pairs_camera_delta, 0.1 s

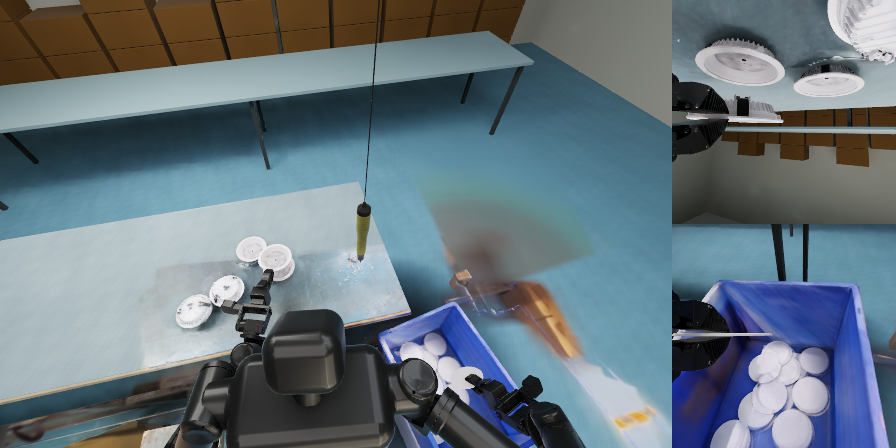R 476 554 1047, -29 5 96, 38 92 7, 2. L -261 191 1163, 11 -66 75, -1 -75 -66, 5. Camera 1130, -3 -63 -78

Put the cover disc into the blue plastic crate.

R: position x=+0 y=+13 z=+15 rotation rx=+0.0 ry=+0.0 rz=-0.1 grip=-2 | L: position x=+0 y=+7 z=+9 rotation rx=-0.1 ry=+0.0 rz=+0.0 grip=-5
